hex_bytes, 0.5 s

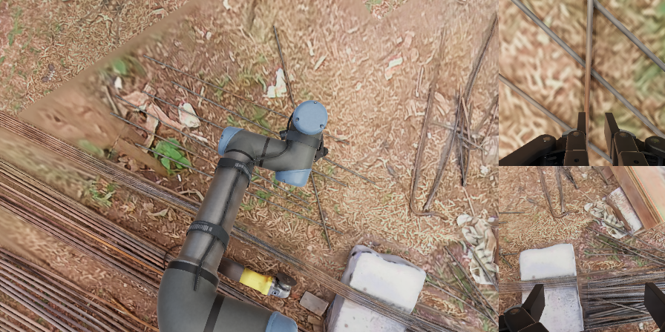R 406 542 -478, 21 88 42, 89 0 -46, 88. L 78 1008 124, 0 100 0, -97 0 -26, 19. Camera 1059, -8 100 2, 100 8 0

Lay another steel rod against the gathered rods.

8008008008008008000008097E784C800800800CA3
